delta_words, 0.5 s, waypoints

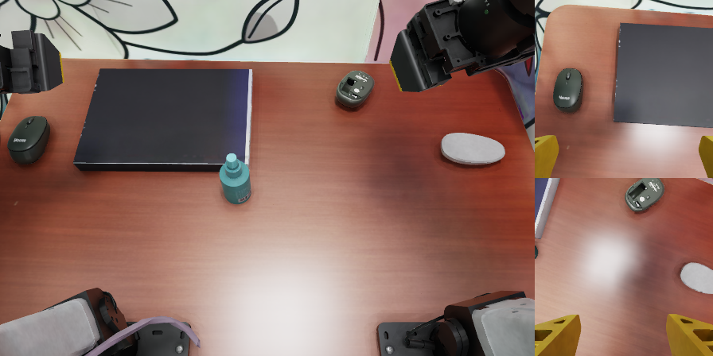R 178 307 294, -11 93 35, 94 -2 34, 55. L -312 339 318, -1 83 55, 100 -3 5, 90. Camera 581, -1 89 46, 100 1 0

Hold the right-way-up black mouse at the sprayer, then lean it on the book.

R left 67 down 26 near 2 tipnear 4 ccw 8 tipright 2 close 22 L left 37 down 49 away 8 tipaway 9 cw 3 close 1
